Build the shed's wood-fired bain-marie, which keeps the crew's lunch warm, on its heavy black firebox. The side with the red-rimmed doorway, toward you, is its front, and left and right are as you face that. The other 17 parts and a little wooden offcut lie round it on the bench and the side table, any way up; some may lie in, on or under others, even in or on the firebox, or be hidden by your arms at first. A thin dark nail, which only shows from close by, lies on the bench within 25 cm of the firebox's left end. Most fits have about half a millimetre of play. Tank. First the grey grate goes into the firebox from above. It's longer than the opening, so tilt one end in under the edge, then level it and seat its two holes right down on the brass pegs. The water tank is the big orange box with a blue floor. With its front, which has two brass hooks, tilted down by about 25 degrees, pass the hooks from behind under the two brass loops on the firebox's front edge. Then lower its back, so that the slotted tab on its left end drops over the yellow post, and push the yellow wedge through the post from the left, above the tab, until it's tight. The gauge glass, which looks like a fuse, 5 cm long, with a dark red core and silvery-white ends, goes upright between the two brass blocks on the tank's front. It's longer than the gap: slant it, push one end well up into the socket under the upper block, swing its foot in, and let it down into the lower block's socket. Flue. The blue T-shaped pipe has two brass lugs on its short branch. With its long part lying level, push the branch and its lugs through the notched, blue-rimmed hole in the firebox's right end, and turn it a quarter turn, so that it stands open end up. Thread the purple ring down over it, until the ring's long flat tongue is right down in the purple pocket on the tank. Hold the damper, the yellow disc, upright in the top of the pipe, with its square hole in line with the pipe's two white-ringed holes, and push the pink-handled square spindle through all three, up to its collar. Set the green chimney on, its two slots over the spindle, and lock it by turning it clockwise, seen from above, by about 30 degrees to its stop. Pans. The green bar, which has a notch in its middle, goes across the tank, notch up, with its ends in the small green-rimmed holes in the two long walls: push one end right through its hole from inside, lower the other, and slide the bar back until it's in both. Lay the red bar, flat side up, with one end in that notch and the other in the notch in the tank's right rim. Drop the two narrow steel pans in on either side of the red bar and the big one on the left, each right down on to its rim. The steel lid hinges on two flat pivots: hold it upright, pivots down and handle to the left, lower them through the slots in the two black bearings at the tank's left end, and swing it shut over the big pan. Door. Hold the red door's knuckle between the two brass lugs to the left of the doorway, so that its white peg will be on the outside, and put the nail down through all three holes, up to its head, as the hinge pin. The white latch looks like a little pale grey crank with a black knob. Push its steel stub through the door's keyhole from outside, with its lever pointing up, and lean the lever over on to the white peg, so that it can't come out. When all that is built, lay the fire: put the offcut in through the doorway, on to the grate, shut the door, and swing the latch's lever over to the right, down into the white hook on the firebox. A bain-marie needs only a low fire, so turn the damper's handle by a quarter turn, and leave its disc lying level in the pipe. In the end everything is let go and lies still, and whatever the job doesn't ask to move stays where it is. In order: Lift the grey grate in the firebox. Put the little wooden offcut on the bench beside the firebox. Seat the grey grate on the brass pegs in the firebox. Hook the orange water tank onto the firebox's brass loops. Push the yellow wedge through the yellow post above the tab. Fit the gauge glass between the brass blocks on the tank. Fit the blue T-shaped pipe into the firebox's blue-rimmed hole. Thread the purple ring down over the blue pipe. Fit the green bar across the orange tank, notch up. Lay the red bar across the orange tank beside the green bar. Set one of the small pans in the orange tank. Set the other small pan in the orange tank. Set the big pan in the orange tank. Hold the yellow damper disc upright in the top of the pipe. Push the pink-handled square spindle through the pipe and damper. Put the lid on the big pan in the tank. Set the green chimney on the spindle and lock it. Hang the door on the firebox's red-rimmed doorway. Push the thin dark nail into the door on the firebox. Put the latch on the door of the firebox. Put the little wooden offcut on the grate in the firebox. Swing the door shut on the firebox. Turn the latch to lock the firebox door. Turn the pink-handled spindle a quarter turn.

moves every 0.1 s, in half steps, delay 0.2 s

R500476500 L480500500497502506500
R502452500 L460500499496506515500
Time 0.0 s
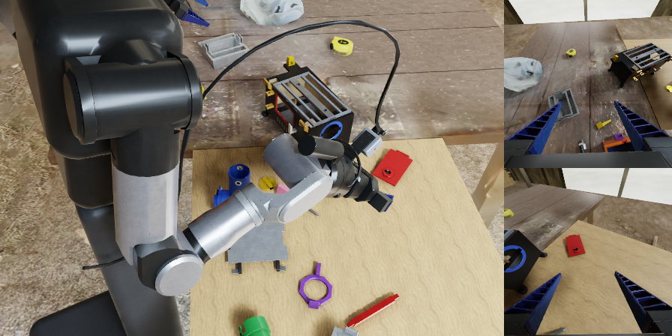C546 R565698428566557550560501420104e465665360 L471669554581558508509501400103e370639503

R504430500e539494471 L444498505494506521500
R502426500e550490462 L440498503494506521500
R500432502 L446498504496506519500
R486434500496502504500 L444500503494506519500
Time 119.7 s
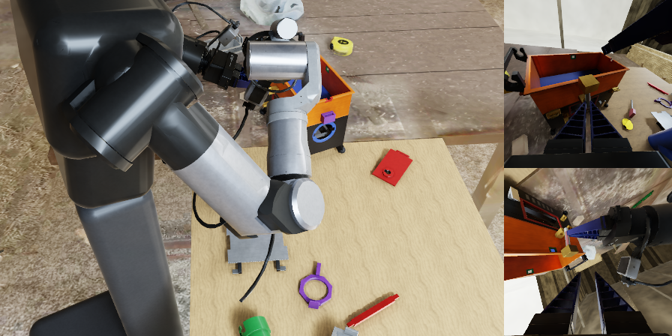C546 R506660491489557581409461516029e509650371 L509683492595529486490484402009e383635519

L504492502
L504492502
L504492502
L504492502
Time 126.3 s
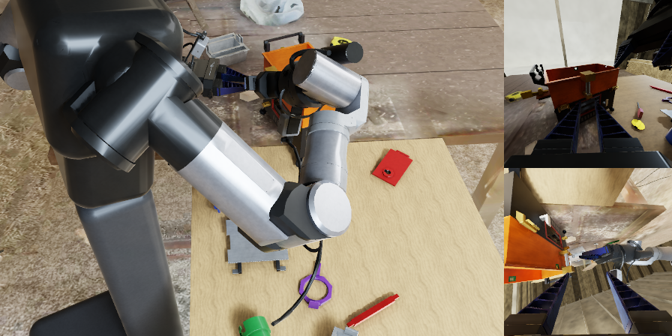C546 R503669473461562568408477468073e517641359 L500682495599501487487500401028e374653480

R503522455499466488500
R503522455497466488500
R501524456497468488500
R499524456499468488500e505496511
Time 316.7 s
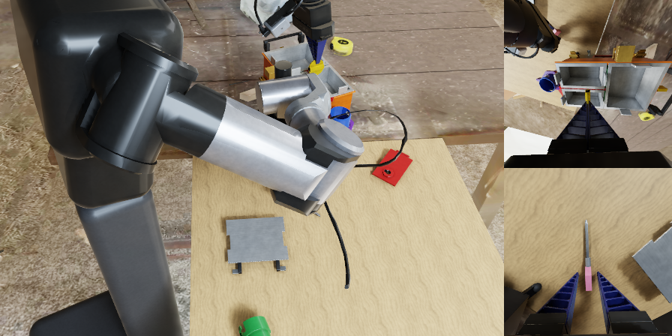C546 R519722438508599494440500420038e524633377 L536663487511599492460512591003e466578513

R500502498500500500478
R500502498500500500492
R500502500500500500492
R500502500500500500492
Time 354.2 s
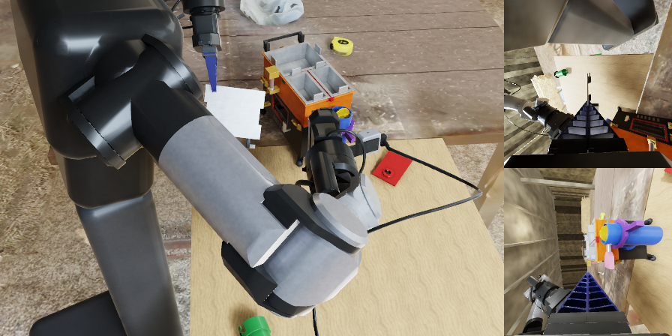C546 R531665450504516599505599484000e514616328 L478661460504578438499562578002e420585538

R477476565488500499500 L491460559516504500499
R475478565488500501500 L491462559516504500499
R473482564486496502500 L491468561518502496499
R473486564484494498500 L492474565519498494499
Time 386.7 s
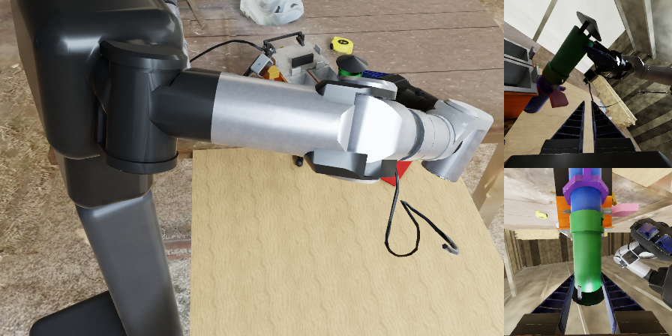C546 R548652461454524585412498453048e533608370 L530667443596502471480431431015e441636522

R500504502
hold
hold
hold
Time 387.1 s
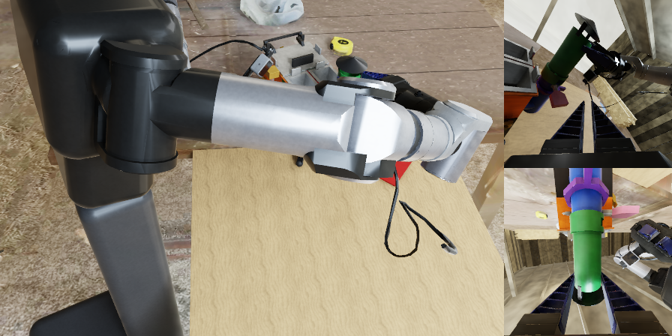C546 R548653461454524585412498453048e533609371 L530667443596502471480431431015e441636522

hold
R500502500
R500506500
R500508500
R500506500
R498508500
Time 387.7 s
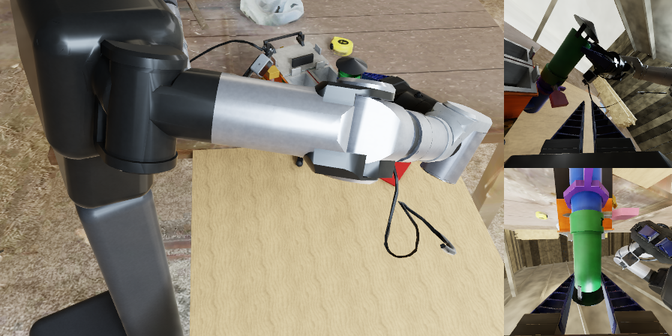C546 R548654461454524585412498453048e533609371 L530667443596502471480431431015e441636522

R498508500
R498510500
R500500500
hold
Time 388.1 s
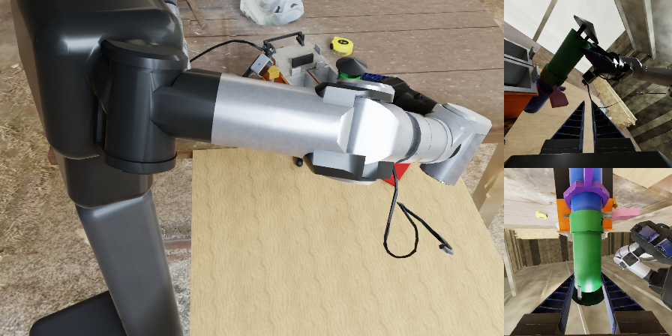C546 R548654461454523586412498453048e533610372 L530667443596502471480431431015e441636522

hold
hold
hold
hold
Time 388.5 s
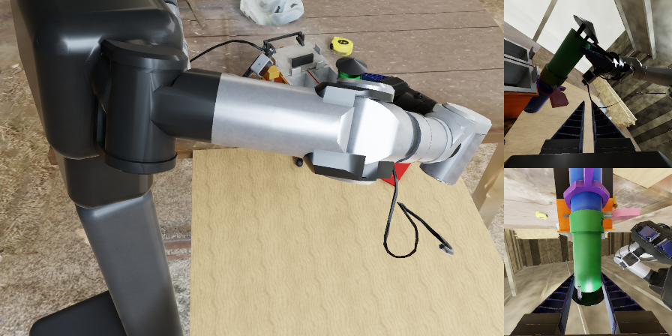C546 R548654461454524585412498453048e533610372 L530667443596502471480431431015e441636522

hold
R500498500
R502494500
R502490500
R500490500
R500490500
R500490500
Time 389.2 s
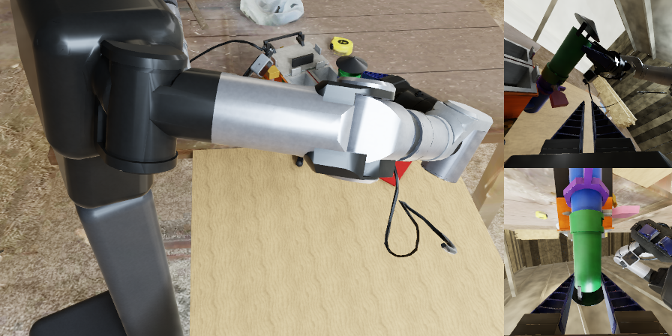C546 R548653461454524585412498453048e533609371 L530667443596502471480431431015e441636522

R500490502
R500490502
R498494500
hold
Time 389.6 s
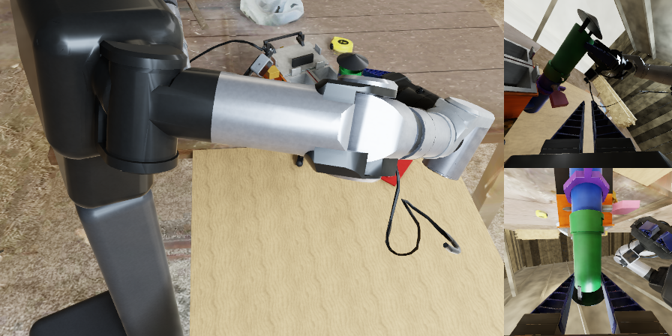C546 R548651461454524585412498453048e534607370 L530667443596502471480431431015e441636522

hold
hold
hold
hold
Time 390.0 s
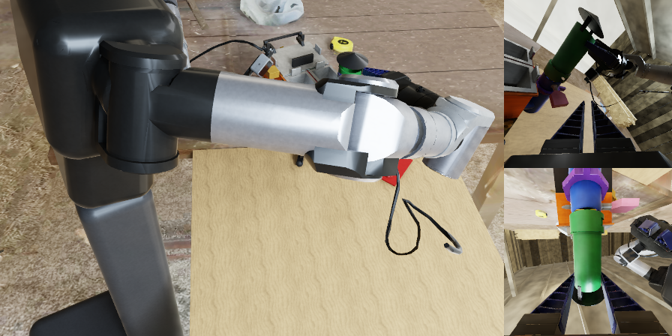C546 R548651461454524585412498453048e534607369 L530667443596502471480431431015e441636522

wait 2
R500500502502506500490
R502502502502510502490
R498500498500510502490
R498502500500512500490
R496500500502512502490
R494500501500510502490
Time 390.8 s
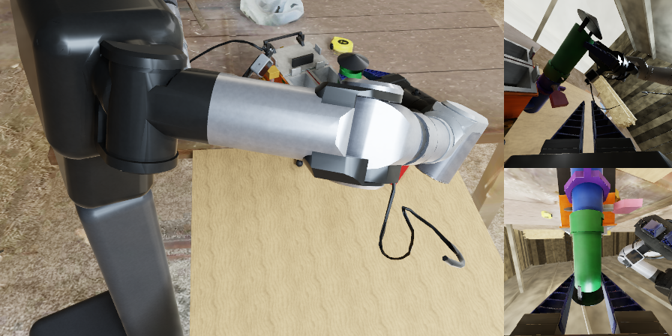C546 R549651461459524588409498458048e534605365 L530667443596502471480431431015e441636522

R496502500500510500490
R496500500500510500490
R496500500
hold
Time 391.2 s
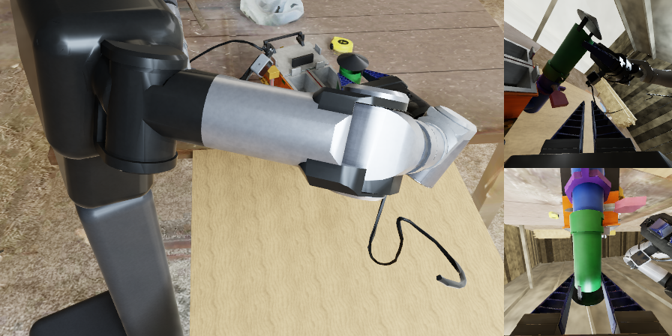C546 R548652461468524592406499467048e533602359 L530667443596502471480431431015e441636522

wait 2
R498502500
R498504500
R500506500
R500506502
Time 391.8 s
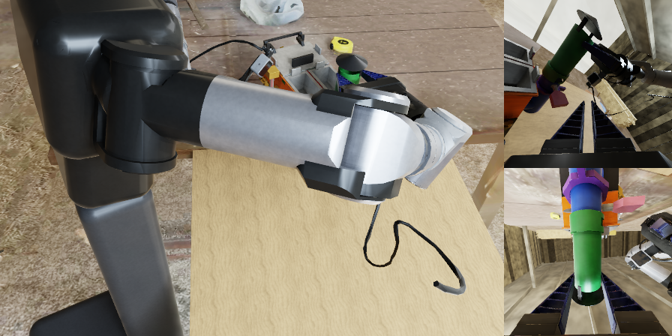C546 R548652461469524592405499468048e533602357 L530667443596502471480431431015e441636522

R502506500
R502504500
hold
hold
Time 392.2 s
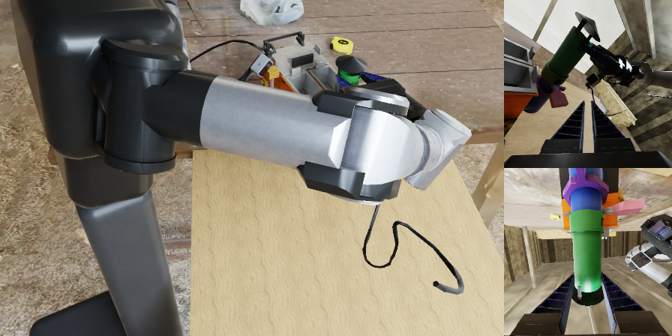C546 R548653461469524592405498468048e533603358 L530667443596502471480431431015e441636522

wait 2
R498504500
R498506500
R500508500
R500508500
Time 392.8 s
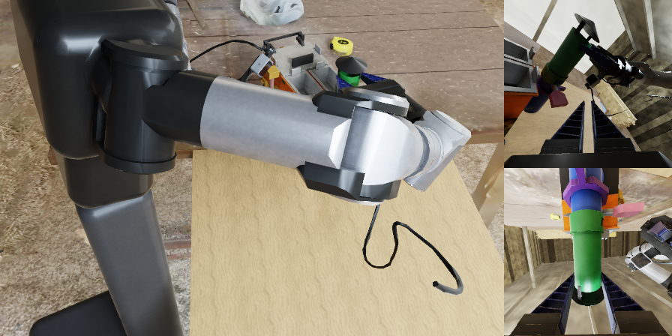C546 R548653461469524592405498468048e533603358 L530667443596502471480431431015e441636522

R500508500
R500510500
R500512500
R500500500
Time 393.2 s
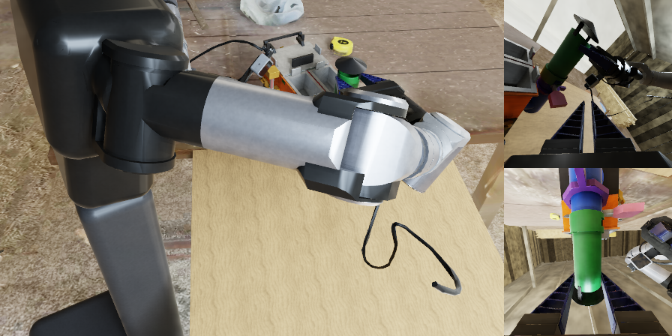C546 R548654461469523592405498468048e533604358 L530667443596502471480431431015e441636522

R500500500500500500490
hold
hold
hold
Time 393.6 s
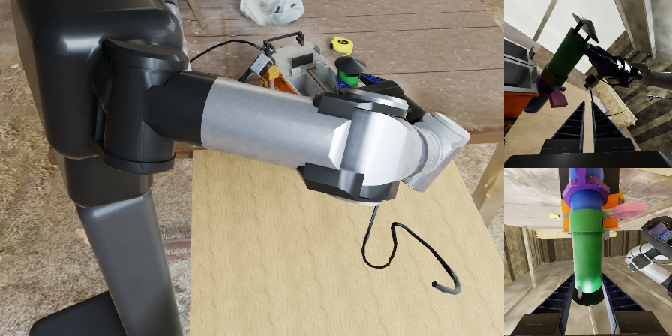C546 R548654462469523592405498468048e533604358 L530667443596502471480431431015e441636522

hold
R500498500
R502494500
R502490500
R500488498
R500490498
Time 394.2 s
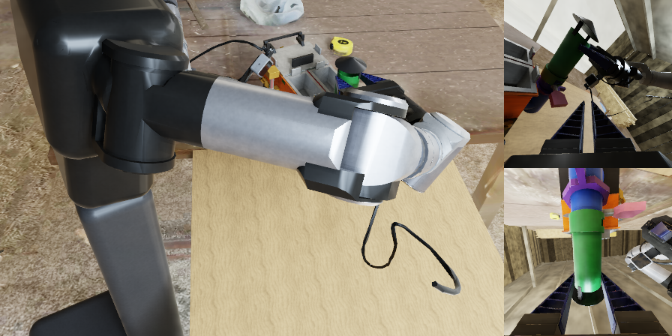C546 R548654462469523592405498468048e533604358 L530667443596502471480431431015e441636522

R500490500
R498490500
R498490500
R498494500
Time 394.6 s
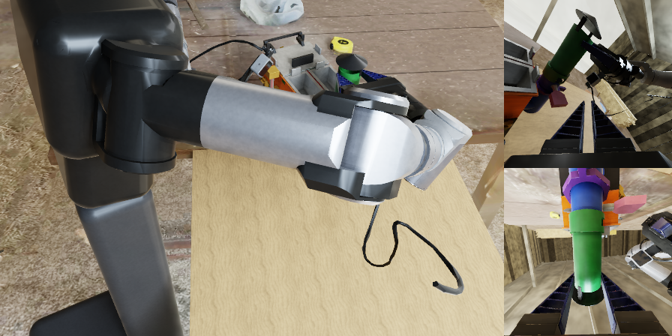C546 R548652462469523592405498468048e533603358 L530667443596502471480431431015e441636522

hold
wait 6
R500500500500494500490
R498502500502488500490
R502504500502486500490
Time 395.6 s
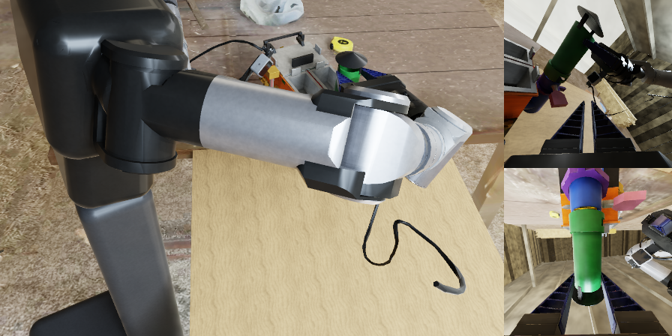C546 R548651461468523592406498467048e533602358 L530667443596502471480431431015e441636522

R504506498500488500490
R504504498502488500490
R502502498502486500490
R504506498502488500490
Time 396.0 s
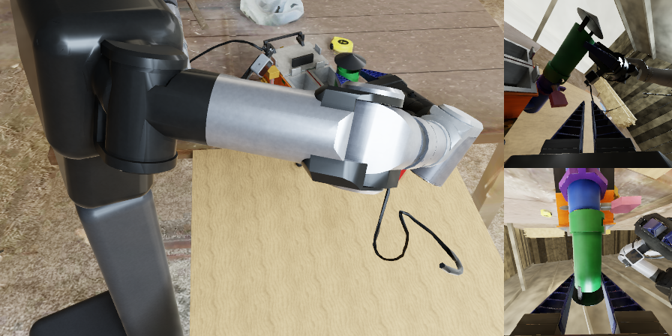C546 R547651461458522588409498458048e533606365 L530667443596502471480431431015e441636522

R506504497502488500490
R506502499502488500490
R508502501
R508502499
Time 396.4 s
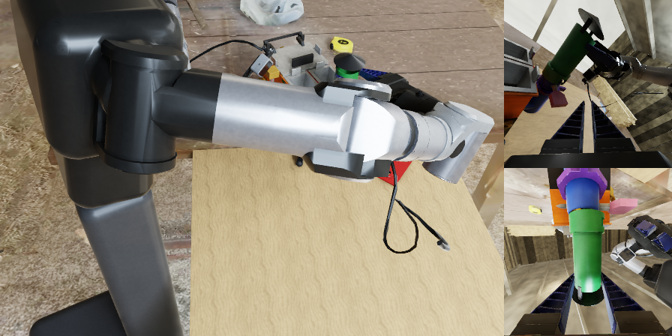C546 R546651461449520584414499448048e533612374 L530667443596502471480431431015e441636522

hold
hold
hold
hold
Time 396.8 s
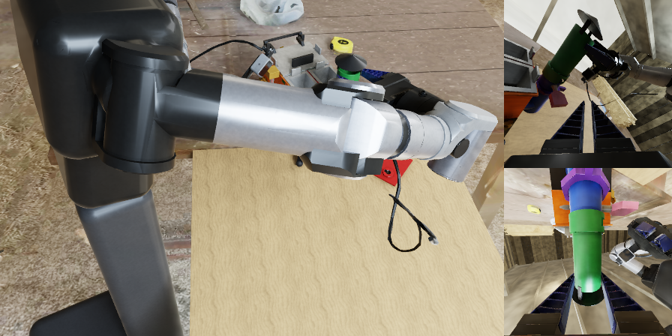C546 R547652461448520583415499447048e532614377 L530667443596502471480431431015e441636522

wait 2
R502500502500508500490
R502500502500516500490
R494496501500516502490
R488498501500516504490
R490498501500508502490
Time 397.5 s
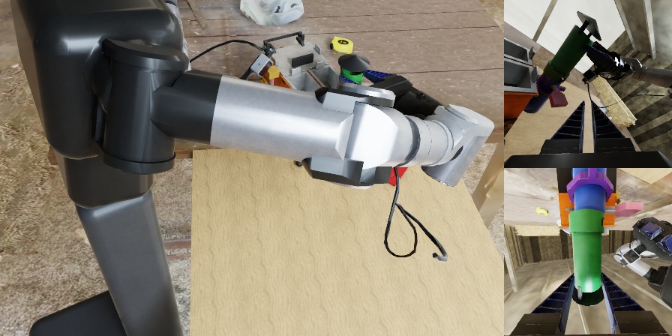C546 R549652461456521587411500455048e533610370 L530667443596502471480431431015e441636522

R490500501
hold
hold
hold
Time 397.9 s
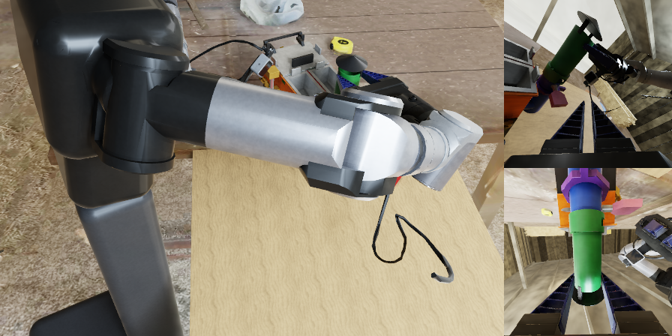C546 R548652461460520589409499460048e533608363 L530667443596502471480431431015e441636522

hold
R498502500
R498504500
R500506500
R500506500
R500508500
R500508498
R500508498
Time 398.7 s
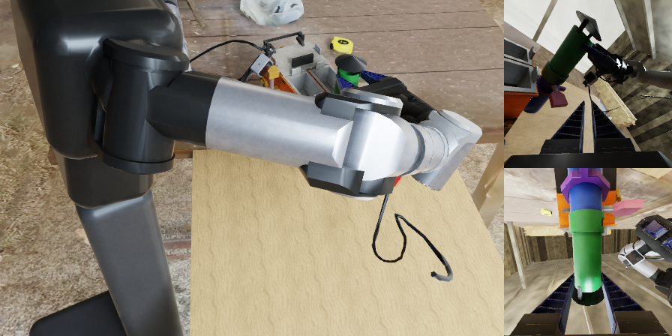C546 R548652461460520589409499459048e533608364 L530667443596502471480431431015e441636522

R498508500
R498508500
R500508500e501498510
R500508500e501498510
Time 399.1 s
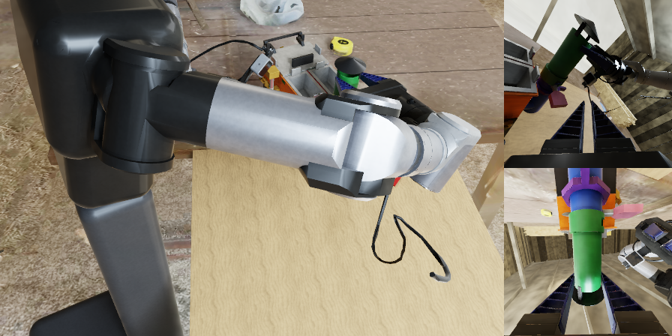C546 R548654461460520589409499459048e533609364 L530667443596502471480431431015e441636522

R500508498
R500506500
R500506500
R500506500
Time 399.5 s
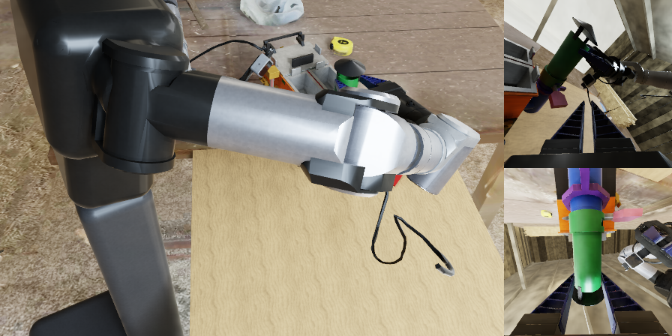C546 R547655461460521589409499459048e533609366 L530667443596502471480431431015e441636522

R500506500
R500506500
R500506498
R500508498
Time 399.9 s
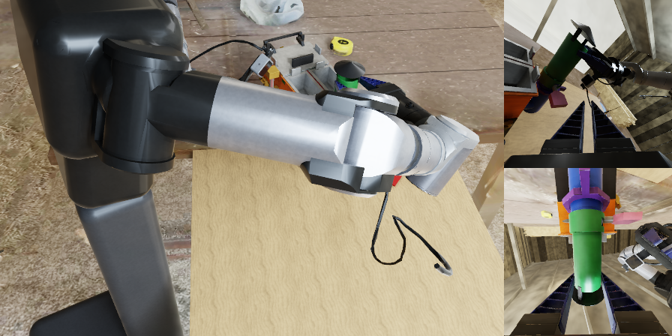C546 R548656461460521589409499459048e533610366 L530667443596502471480431431015e441636522

R500508500
R500506500
R502504500
hold
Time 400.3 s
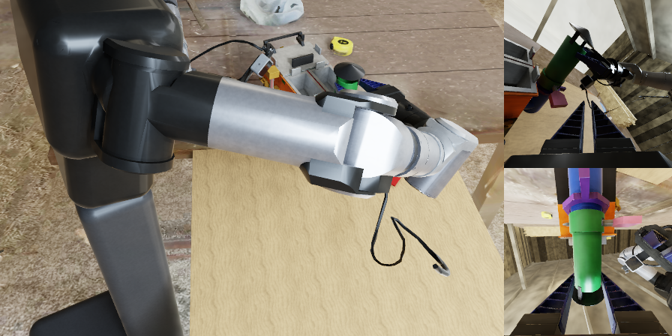C546 R547657461460521589409499459048e533611367 L530667443596502471480431431015e441636522

hold
hold
hold
R500500500500504500490
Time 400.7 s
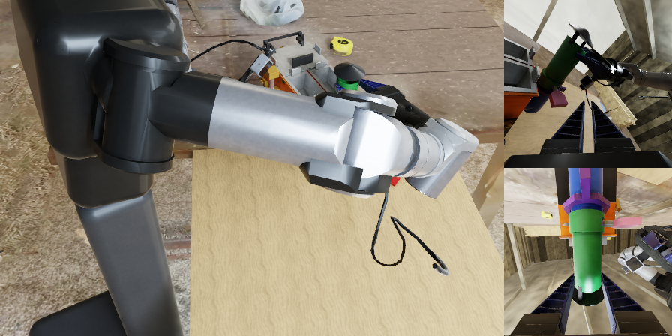C546 R548658461460520589409499459048e533611367 L530667443596502471480431431015e441636522

R502498500500506500490
R500500500500510502490
R500500500500516500490
R498500498500520500490
R498500500500522500490
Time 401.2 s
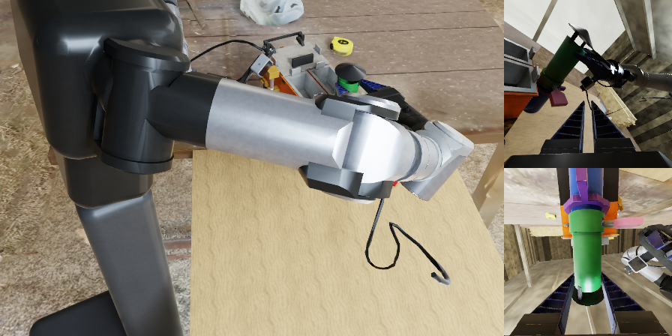C546 R548658461466520592406499465048e532609362 L530667443596502471480431431015e441636522

R498500500500522500490
R500500500500524500490
R500500500498524500490
R498500498498522500490
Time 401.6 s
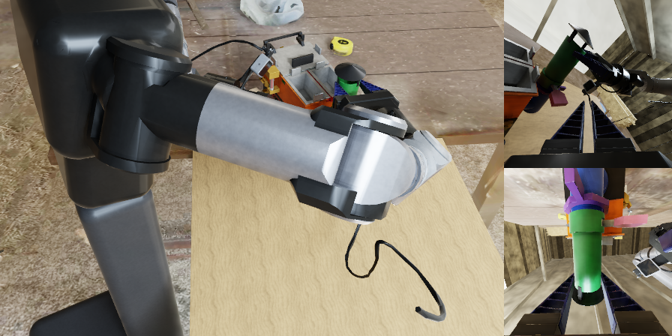C546 R548658461481520596402499481048e531606352 L530667443596502471480431431015e441636522

R498500498500520500490
R498500500500518500490
R498500500500510502490
hold
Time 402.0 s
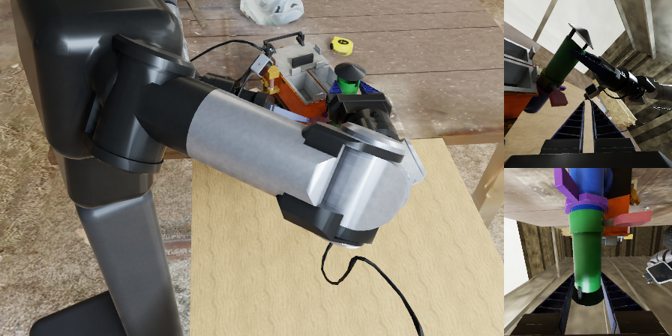C546 R549658461497521598400499497048e528607345 L530667443596502471480431431015e441636522

hold
hold
R500500498500504500490
R500500498498510500490
R500500498498512500490
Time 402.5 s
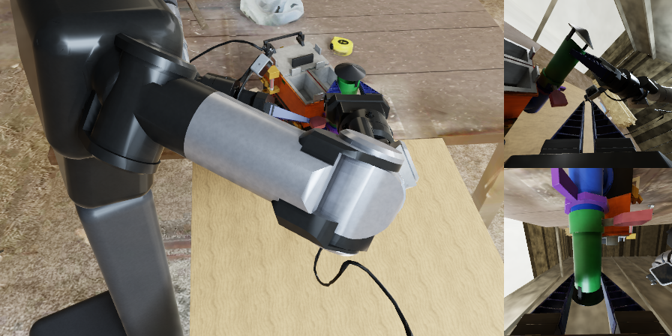C546 R549658461500521598400499500048e527607343 L530667443596502471480431431015e441636522

R500500500500510500490
R500500500500510500490
R498500500500510500490
R498500500500510500490
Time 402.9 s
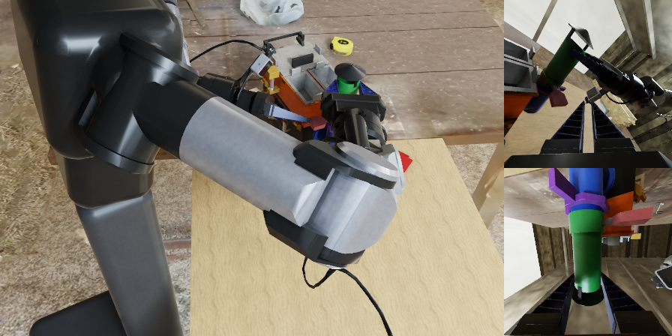C546 R549658461508521597400499509048e524610339 L530667443596502471480431431015e441636522

R498500500500510500490
R498500500500510502490
R498500500500510502490
R498498500500510500490
